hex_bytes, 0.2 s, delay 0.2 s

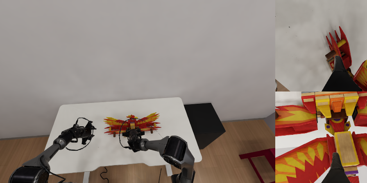R -43 885 373, -9 73 67, -100 -6 -6, 48. L -312 860 350, 22 88 41, 25 -46 85, 38. Camera 1073, -1 77 63, 100 1 0

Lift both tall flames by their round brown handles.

8E479082A7FC9109728537477FE8F07B08609929F5
